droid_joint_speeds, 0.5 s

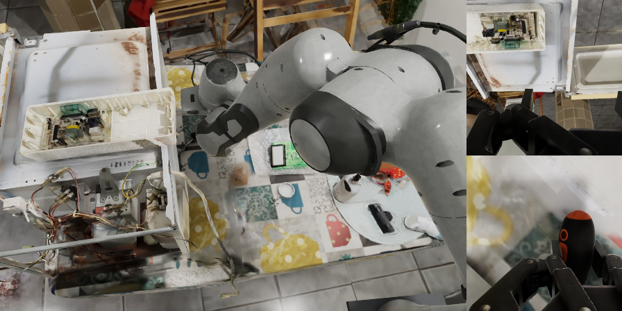R joints 28 68 0 -86 -12 168 -97, 626 2 22, 24 9 -97, -67 -70 -23, 37. L joints 3 -62 8 -161 2 127 6, 352 402 582, 49 -2 -87, 0 100 -2, 89. Camera 65 10 904, 45 -8 -89, -9 -100 4

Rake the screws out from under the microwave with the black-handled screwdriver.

[-0.15, 0.01, 0.21, -0.01, 0.00, -0.05, -0.10, 1.00, 0.00, 0.00, 0.00, 0.00, 0.00, 0.00, 0.00, 0.00]
